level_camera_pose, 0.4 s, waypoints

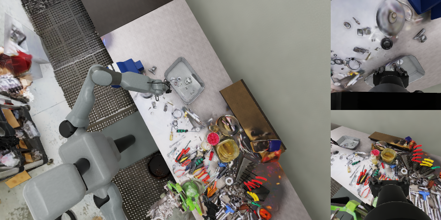R 322 1065 -481, 32 82 47, 84 -2 -55, 89. L 48 1239 276, 30 94 18, -13 -15 98, 40. Camera 1325, 0 100 7, 100 0 0
R580766130532582547584498445089 L512810319530594518487485598040

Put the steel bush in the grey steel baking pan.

L488810287511599506493495600040
